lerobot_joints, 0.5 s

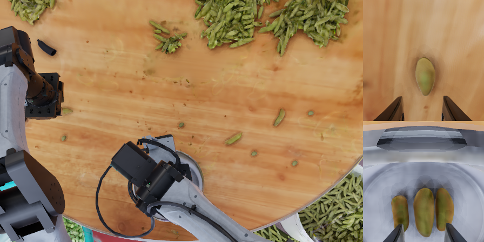R joints 53 120 88 -51 6 39, 269 104 40, 16 3 -99, 23 -97 1, 32. L joints 20 139 122 -73 0 -72, 442 379 46, -1 0 -100, 100 3 -1, 32. Camera 192 28 836, 26 6 -96, 2 -100 -6
{"right_j1.pos": 52.6, "right_j2.pos": 120.5, "right_j3.pos": 87.9, "right_j4.pos": -50.9, "right_j5.pos": 6.2, "right_j6.pos": 39.2, "right_grip.pos": 32, "left_j1.pos": 19.8, "left_j2.pos": 139.3, "left_j3.pos": 121.8, "left_j4.pos": -72.9, "left_j5.pos": 0.2, "left_j6.pos": -71.6, "left_grip.pos": 32}

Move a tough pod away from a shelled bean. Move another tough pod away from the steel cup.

{"right_j1.pos": 51.2, "right_j2.pos": 118.3, "right_j3.pos": 103.9, "right_j4.pos": -70.7, "right_j5.pos": 4.2, "right_j6.pos": 55.8, "right_grip.pos": 33, "left_j1.pos": 19.8, "left_j2.pos": 139.3, "left_j3.pos": 121.8, "left_j4.pos": -72.9, "left_j5.pos": 0.2, "left_j6.pos": -71.6, "left_grip.pos": 33}
